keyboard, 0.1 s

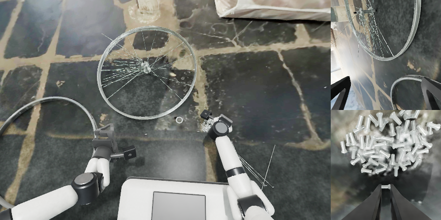R 210 919 224, 0 100 1, 64 -1 77, 11. L -250 658 146, 1 62 78, -4 78 -62, 89. Camera 941, -6 94 35, 100 7 0

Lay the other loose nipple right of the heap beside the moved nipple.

R> a9 r6 s8 q1 x4
